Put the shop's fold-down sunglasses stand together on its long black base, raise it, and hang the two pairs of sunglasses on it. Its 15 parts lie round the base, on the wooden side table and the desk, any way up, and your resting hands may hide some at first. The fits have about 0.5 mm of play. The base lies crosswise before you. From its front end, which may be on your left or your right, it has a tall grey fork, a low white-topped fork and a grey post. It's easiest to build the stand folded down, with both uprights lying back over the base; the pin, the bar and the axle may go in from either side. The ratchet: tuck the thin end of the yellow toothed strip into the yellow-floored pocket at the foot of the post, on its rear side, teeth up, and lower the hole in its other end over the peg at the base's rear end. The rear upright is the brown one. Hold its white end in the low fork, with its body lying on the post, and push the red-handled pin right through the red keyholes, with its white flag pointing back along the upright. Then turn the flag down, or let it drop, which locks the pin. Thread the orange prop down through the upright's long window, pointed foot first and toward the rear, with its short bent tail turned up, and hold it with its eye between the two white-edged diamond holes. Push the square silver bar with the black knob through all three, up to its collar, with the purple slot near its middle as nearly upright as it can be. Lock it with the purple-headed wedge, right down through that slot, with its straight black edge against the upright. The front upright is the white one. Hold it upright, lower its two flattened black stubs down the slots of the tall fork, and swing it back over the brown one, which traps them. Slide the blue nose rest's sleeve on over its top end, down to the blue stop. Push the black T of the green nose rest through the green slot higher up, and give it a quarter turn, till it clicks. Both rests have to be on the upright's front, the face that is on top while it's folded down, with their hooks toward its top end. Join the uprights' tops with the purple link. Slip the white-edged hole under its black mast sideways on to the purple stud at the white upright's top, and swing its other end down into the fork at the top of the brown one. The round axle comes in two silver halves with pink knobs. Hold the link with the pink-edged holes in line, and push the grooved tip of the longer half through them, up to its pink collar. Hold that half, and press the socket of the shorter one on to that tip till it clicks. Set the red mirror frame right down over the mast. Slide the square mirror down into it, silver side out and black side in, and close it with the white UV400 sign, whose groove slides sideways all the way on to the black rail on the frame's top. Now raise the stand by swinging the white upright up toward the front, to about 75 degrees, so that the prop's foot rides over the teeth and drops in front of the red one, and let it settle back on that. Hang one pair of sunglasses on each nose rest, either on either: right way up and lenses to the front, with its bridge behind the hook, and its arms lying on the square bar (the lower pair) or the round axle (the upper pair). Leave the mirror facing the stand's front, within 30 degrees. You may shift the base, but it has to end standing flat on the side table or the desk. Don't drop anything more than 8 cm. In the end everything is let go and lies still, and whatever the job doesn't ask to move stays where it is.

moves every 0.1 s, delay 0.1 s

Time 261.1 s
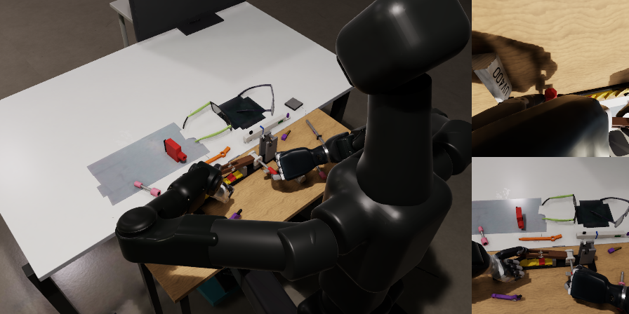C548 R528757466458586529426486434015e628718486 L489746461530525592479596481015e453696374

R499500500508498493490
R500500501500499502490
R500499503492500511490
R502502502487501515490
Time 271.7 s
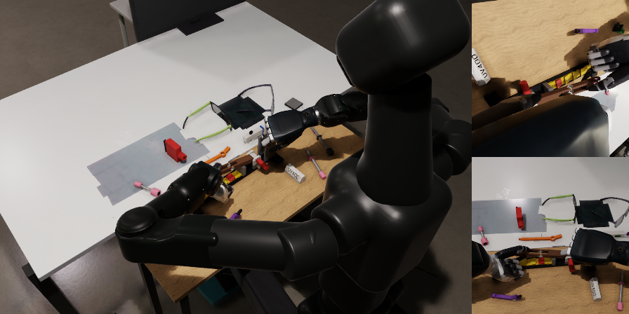C548 R520728469458588478422452460023e624706492 L488746461530525592478596481023e453696374

R500450524487504509500
R505456526487506510500
R511466527487507509500
R516474527487508508500
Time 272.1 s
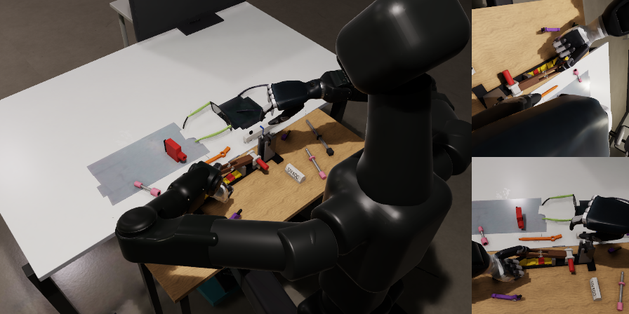C548 R521708478443574463428434478023e630701493 L488746461530525592478596481023e453696374

R522483528487510508500
R526489528488511508500
R518498519493507503500
R520503518493508502500e524498493
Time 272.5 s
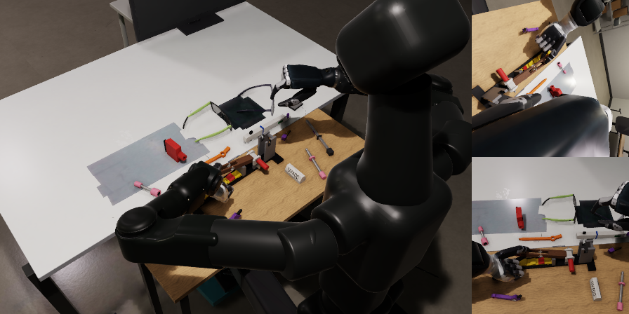C548 R528703487432562461433425496023e640701490 L488746461530525592478596481023e453696374

R525500520490510505500
R523503519492509503500
R525508517493508501500
R529508517492510502500
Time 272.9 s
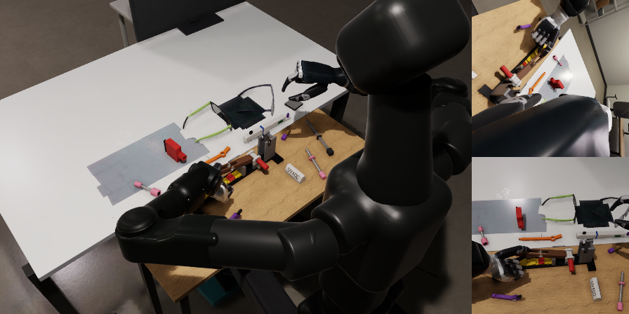C548 R537703494424554463439422512023e649701487 L488746461530525592478596481023e453696374

R529508517493510502500
R531512515493510500500
R533513514492511500500
R534514514493511500500
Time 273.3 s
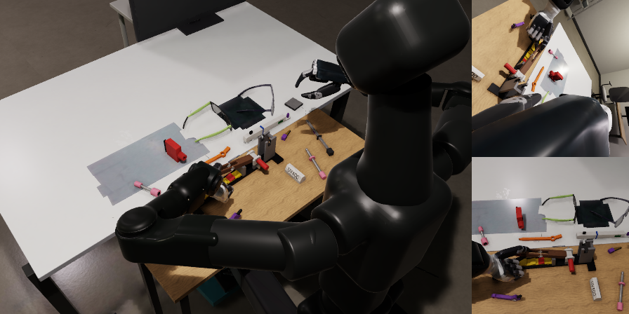C548 R548705500418548469444422528023e659700481 L488746461530525592478596481023e453696374

R535516512493511499500
R536517510493511499500
R536517509494511498500
R537517507494511497500
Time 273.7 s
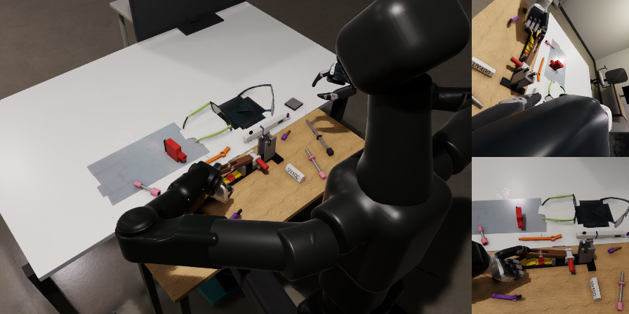C548 R561710504414545477450424542024e669696475 L488746461530525592478596481023e453696374

R538516505494511497500
R536516504495510496500
R524513502497506496500
R519511501497505497500
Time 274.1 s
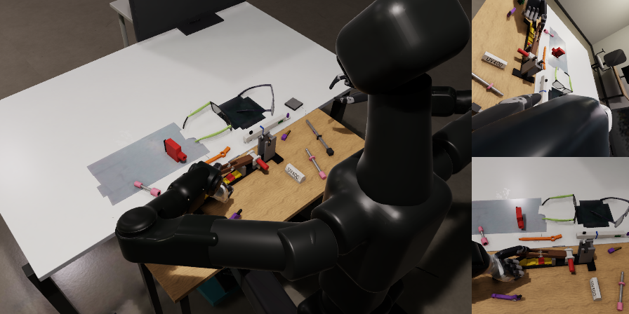C548 R572714506413547484452428551024e676691470 L488746461530525592478596481023e453696374

R518507501497505498500
R518508500497505498500
R515507500498504498500
R512506500498503498500
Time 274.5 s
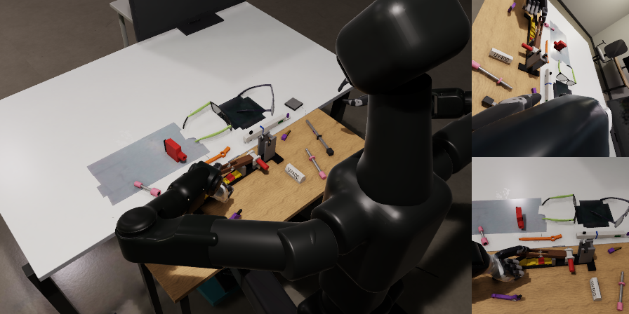C548 R579716506413547488455431556024e680687467 L488746461530525592478596481023e453696374

R509504501499503499500
R508503500499503499500
R508504500
R508504500499502499500
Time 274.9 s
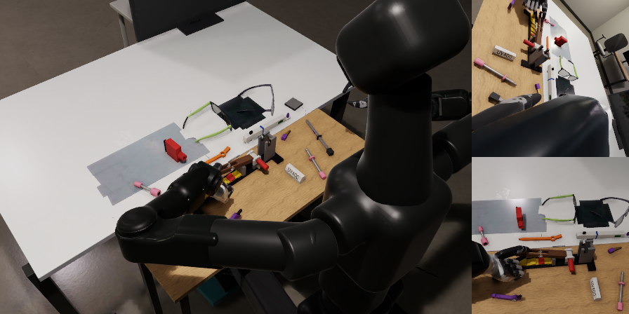C548 R582717506413548491456432558024e681685465 L488746461530525592478596481023e453696374

R507503500
R504502500
R502501500
hold
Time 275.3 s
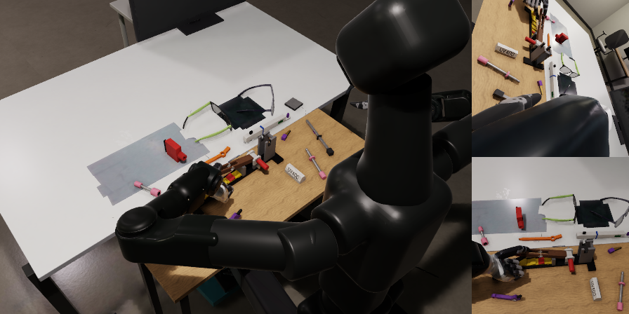C548 R583718506413549492456432559024e681684465 L488746461530525592478596481023e453696373

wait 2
L498495495
L496490490
L493489487
L492489486
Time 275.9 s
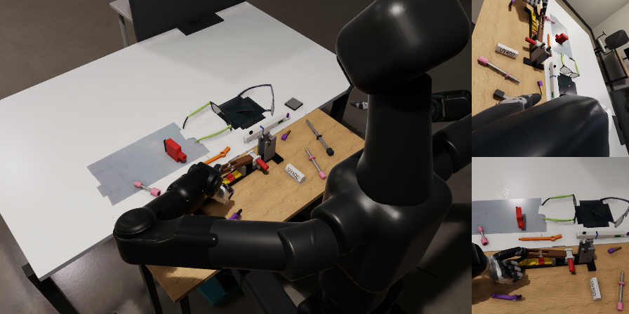C548 R583718506413549491456432559024e682684465 L488744457531525592478596481023e452694371

L494493491
L495496496
L497499499
L498499500
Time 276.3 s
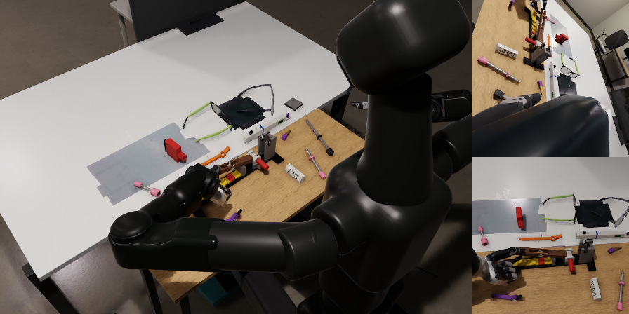C548 R583718506413549491456432559024e682684465 L487743456531525592478596481023e451693369

hold
L498499500
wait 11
L500499501e500500499
L499496504503500501500e500500500
L497492509506501502500e500500500
L495488514508502504500e500500501
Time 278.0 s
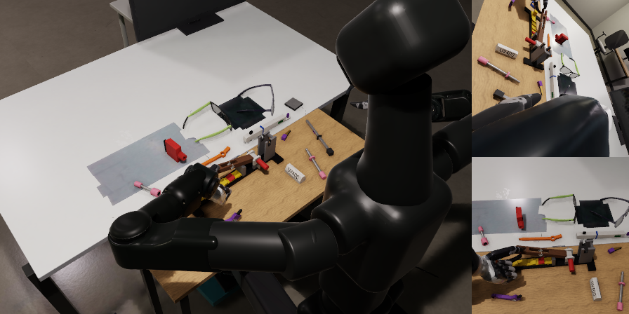C548 R583718506413549491456432559024e682684465 L486740458531522593476596485024e451692369

L494485518510503505500e500500503
L494479522514503506500e501500504
L494474525516503508500e501500505
L492467529518504509500e501500506
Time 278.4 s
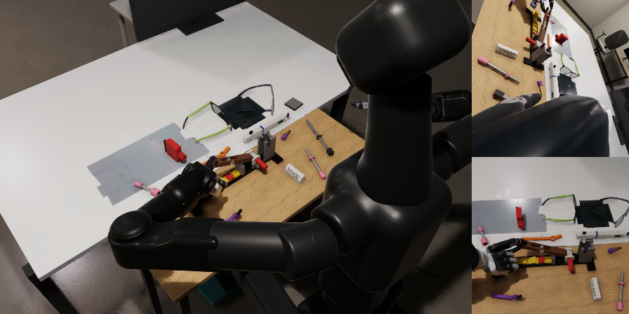C548 R583718506413549491456432559024e682684465 L484734463533511594468595500024e451692369

L494462531520505510500e501500508
L496459531522506511500e502499509
L503463525520508512500e502500509
L505463522519510513500e502501509
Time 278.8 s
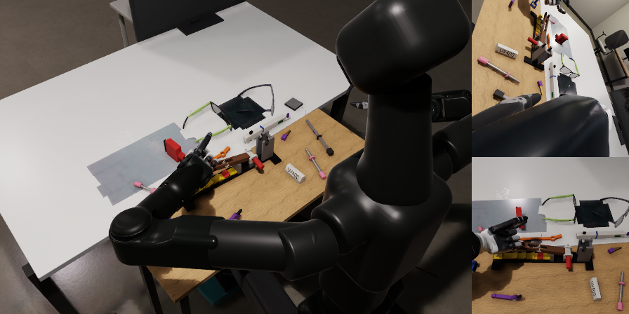C548 R583718506413549491456432559024e682684465 L481716475543489590452582533024e451692371

L508462520519511514500e502501509
L510463518520511516500e502500510
L513466515519512517500e503500511
L516470512517513518500e503500511
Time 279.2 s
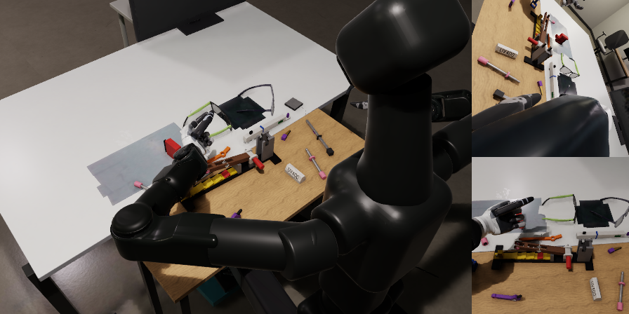C548 R583718506413549491456432559024e682684465 L484703480558479579444559558024e452691373

L517474510516513520500e503500511
L518479508514513521500e503500511
L519485506512513521500e503500511
L518491504511513522500e503500511
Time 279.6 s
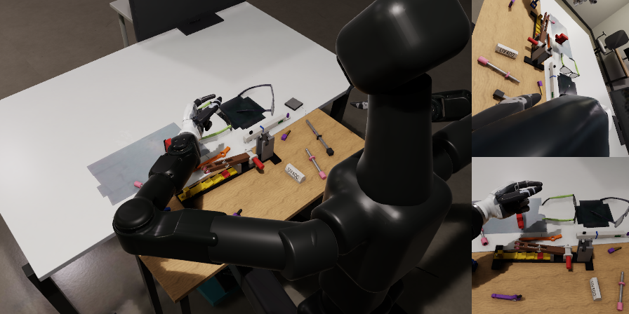C548 R583718506413549491456432559024e682684465 L490694483577485562443527577024e453691376

L517498503509513524500e503500511
L513505503506512524500e503500511
L510510503504511524500e504499511
L506514504502510524500e504499511
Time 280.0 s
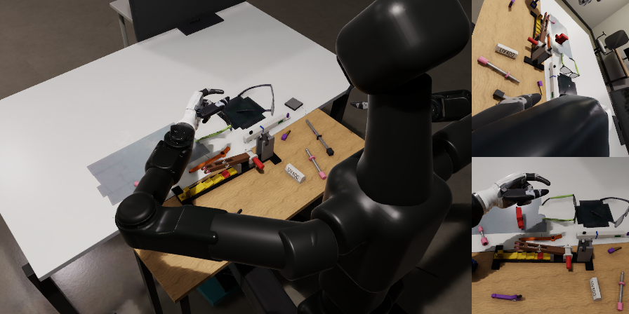C548 R583718506413549491456432559024e682684465 L495696483588514546454497589024e453690380

L502518504500509524500e504499511
L498521504498508523500e504499511
L493523504496506522500e504500511
L488524504495504522500e504500510
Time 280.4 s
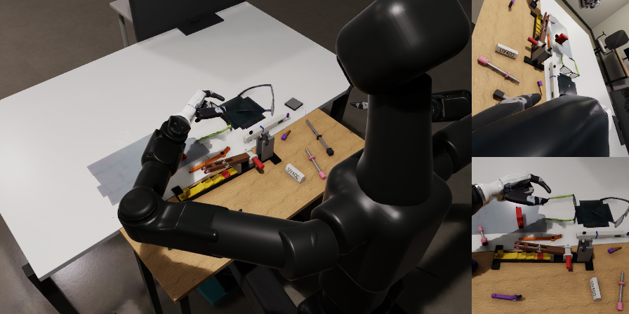C548 R583718506413549491456432559024e682684465 L492706483581545536466487593024e454690383

L485523504494503521500e504499510
L482523503493502520500e504499510
L479522503493501519500e504499510
L477520502492500517500e504499509
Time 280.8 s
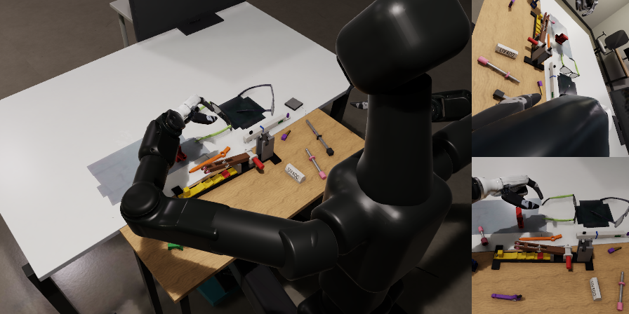C548 R583718506413549491456432559024e682684465 L484714483567568530472486595024e455689385

L476518501492498516500e504500509
L476516501492498514500e504500508
L478514499492498512500e503500508
L479512499493497511500e503499507
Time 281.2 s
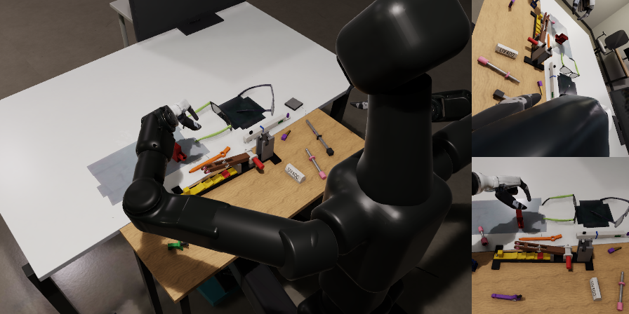C548 R583718506413549491456432559024e682684465 L472721482549584522471492595024e456689387

L481510499494497510500e503499506
L483509499494497509500e503500506
L487507499495497507500e503500506
L491505499496498505500e503501505
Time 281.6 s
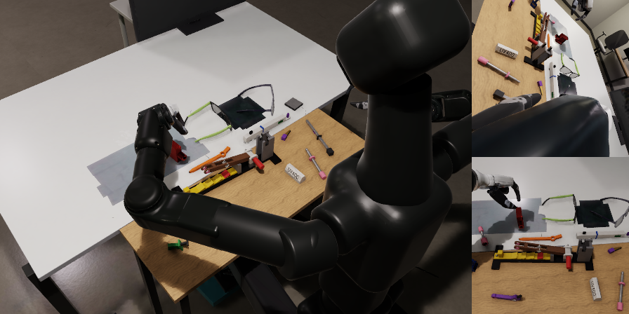C548 R583718506413549491456432559024e682684465 L464725481537591518467495594024e457688389

L494504500497499504500e502501505
L498503501e502501504
L502502502e502501504
L503502502
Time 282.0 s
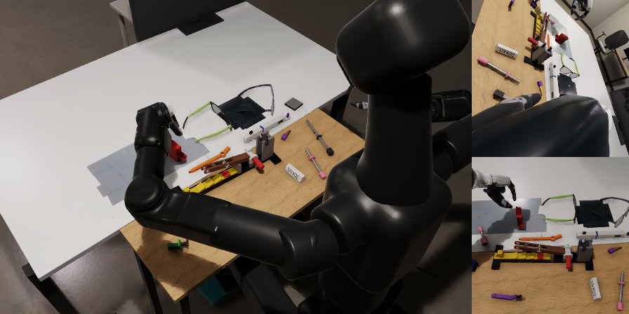C548 R583718506413549491456432559024e682684465 L461725480533593516466496594024e457688389

L503502502
L504503501
L504502501
L503502501
L501501501
hold
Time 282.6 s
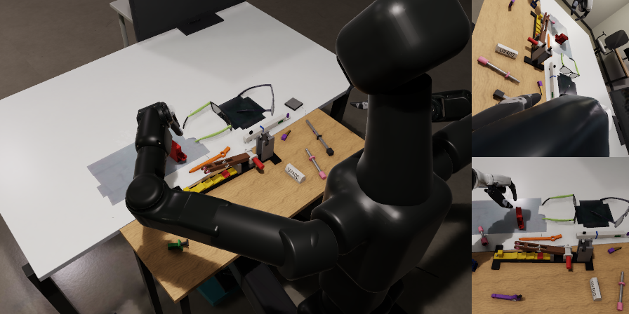C548 R583718506413549491456432559024e682684465 L462725481533593516466496594024e457688390

hold
hold
L502502501e501502501
L506506502500502501500e503507503
L511511505500504502500e506516506
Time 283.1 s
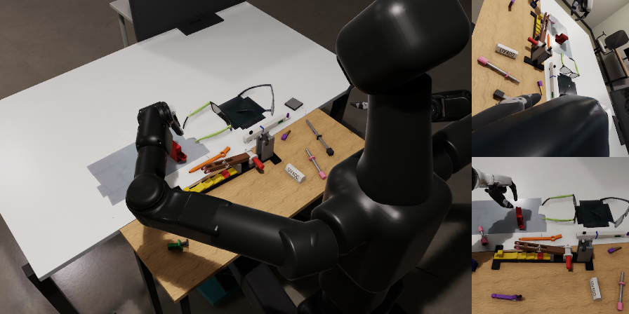C548 R583718506413549491456432559024e682684465 L462726482531594516467495594024e458691391

L517517506500505502500e509525508
L524522508501506501500e513533509
L526526508502506501500e516539508
L525530506502504501500e520543507
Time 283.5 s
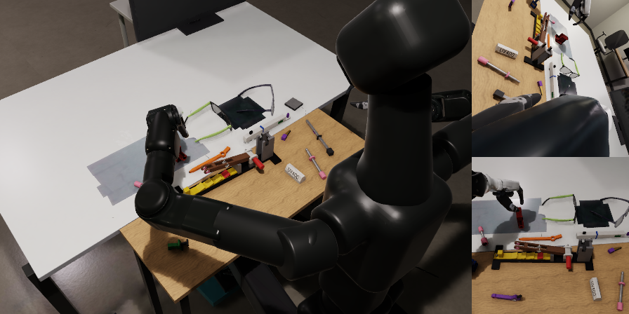C548 R583718506413549491456432559024e682684465 L468733485526595516473491596024e463702394

L523532503501502500500e523546505
L520534501500501499500e526547504
L517535498500499499500e529546502
L513535495499497498500e529543499
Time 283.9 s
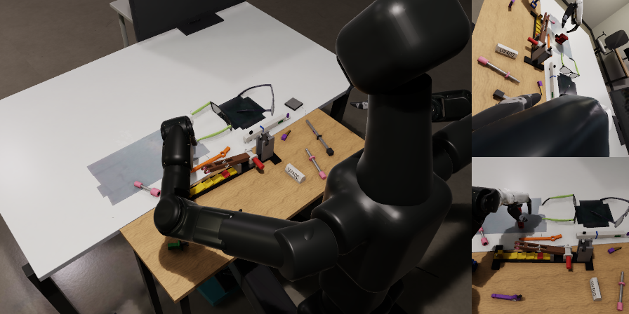C548 R583718506413549491456432559024e682684465 L472744485522596517473489596024e472717395

L510534492499495498500e529539497
L507532490498494498500e527534496
L506528489498495497500e524528496
L505522490498496497500e519521497
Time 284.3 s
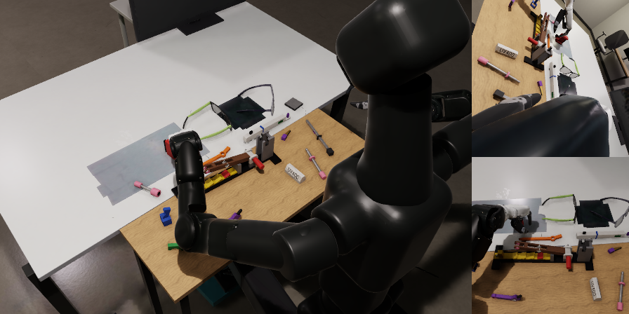C548 R583718506413549491456432559024e682684465 L472754482521596516466492594024e480728395

L504514493498498498500e512513497
L504507498e505505499
L502502500
hold
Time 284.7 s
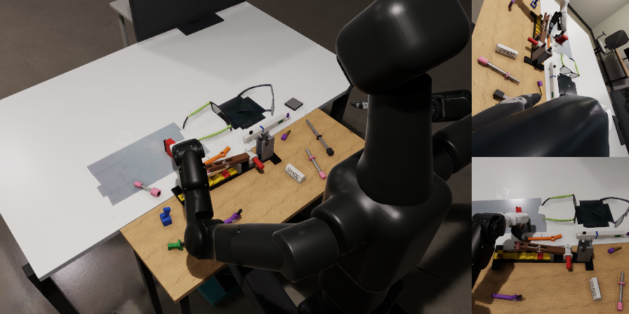C548 R583718506413549491456432559024e682684465 L473758480522596515463494593024e484732394

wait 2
L502505501
L503511501
L503513501
L503512500
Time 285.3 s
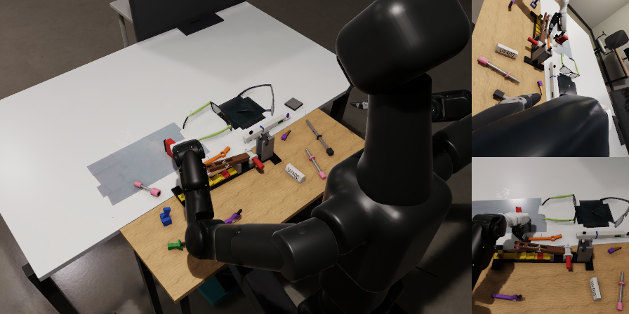C548 R583718506413549491456432559024e682684465 L474760481522596516464493593024e484733394

L502509500
L502508500
L502509501
L502510501
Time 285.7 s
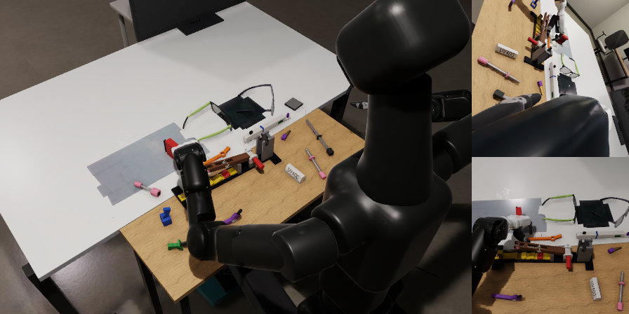C548 R583718506413549491456432559024e682684465 L474763481522596516463493593024e486734394

L502509500e508505502
L502506500e507505502
L503503500
L502502500
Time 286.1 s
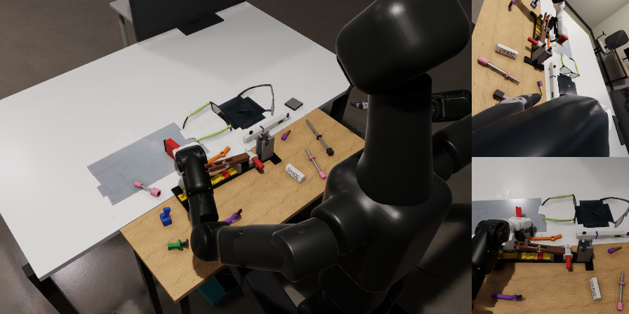C548 R583718506413549491456432559024e682684465 L475765482522596516464493593024e487735394

L501502499
hold
L501502499
hold
L500501500500499500490
L499501500500499500490
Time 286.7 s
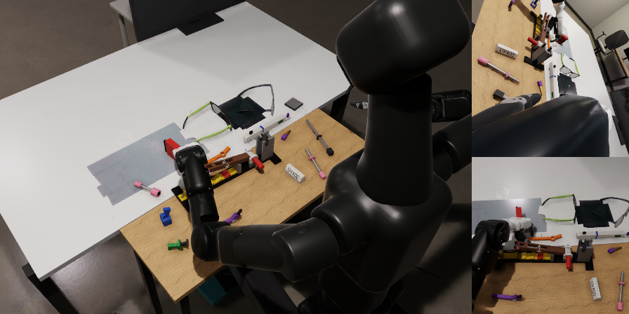C548 R583718506413549491456432559024e682684465 L475765482522596516464493593024e488735394

L500502499499499500493
hold
hold
hold
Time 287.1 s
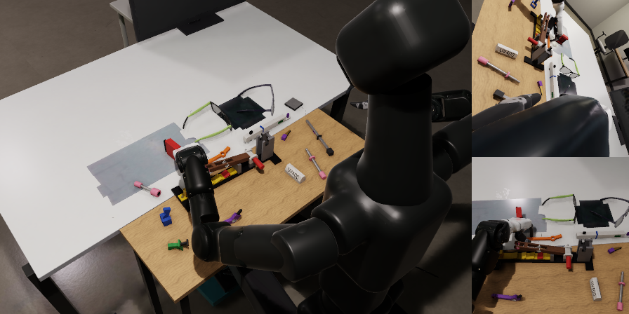C548 R583718506413549491456432559024e682684465 L475765481522596516463493593015e488735394

hold
hold
L500500500500500500488
L500501500500501500488
L500500501500501500495
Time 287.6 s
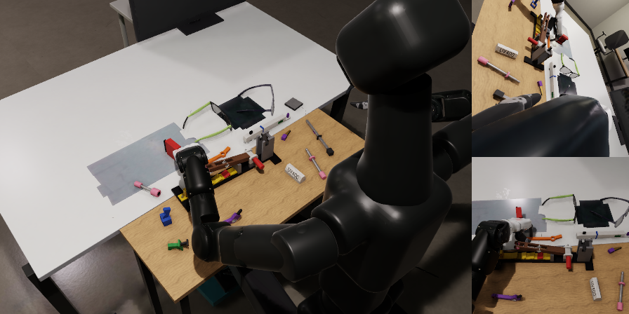C548 R583718506413549491456432559024e682684465 L474765481522596515463494593009e488735394

hold
hold
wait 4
L499479499501499500496
L498457499
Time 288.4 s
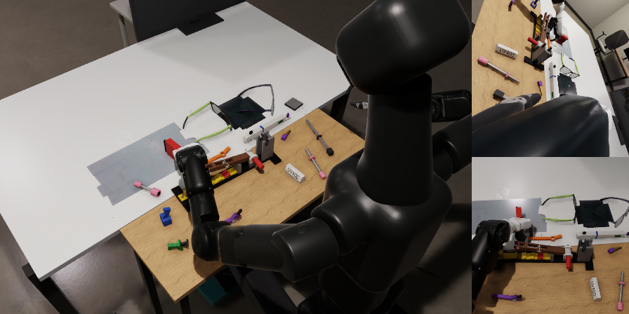C548 R583718506413549491456432559024e682684465 L476763480523597513463496593009e487734395

L496464502
L493478504503499501496
L496493501
L497497500
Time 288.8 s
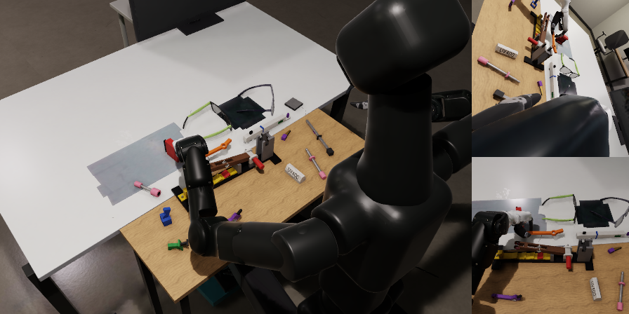C548 R583718506413549491456432559025e682684465 L475756482522596515463494593009e486732396

L497497500
L497497500
L497497499
L498498499
hold
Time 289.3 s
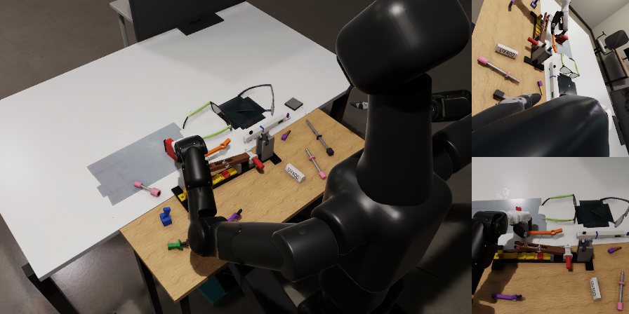C548 R583718506413549491456432559025e682684465 L474756481522596515462494592009e486732396

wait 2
L499498501501501501496e499500499
L495492504504502504496e495498497
L491482508509504509496e489495494
L488473511513507514496e483492490
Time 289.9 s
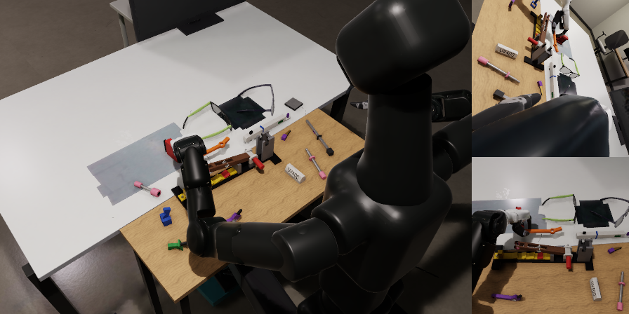C548 R583718506413549491456432559025e682684465 L473752483518596521465487593009e483731394

L489466511515510517496e479489488
L492460510517512519496e475487485
L499456508518514519496e473484482
L508457504518517519496e472482480
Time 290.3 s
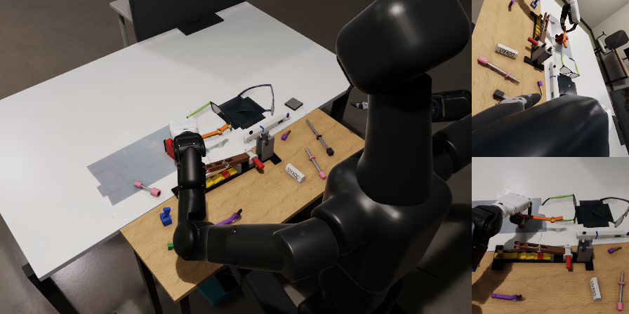C548 R583718506413549491456432559025e682684465 L472735488500589545490455589009e474726388

L516459498518520518496e471480477
L524464491517521516496e472478475
L530470484516522514496e473477474
L535476478514523511496e475476474
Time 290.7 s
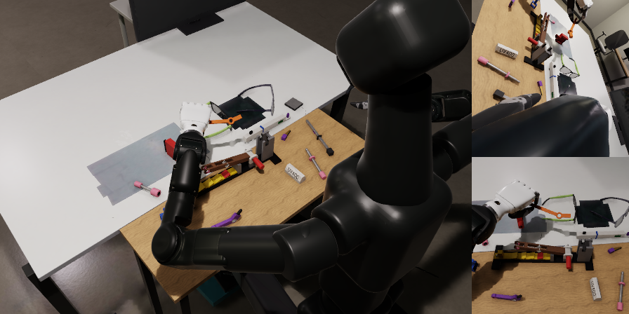C548 R583718506413549491456432559025e682684465 L484721484502574567526435572009e464718379

L536483472511522508496e478476474
L534488468509520505496e481477475
L532491467507519502496e484479477
L527494468505516501496e487481480
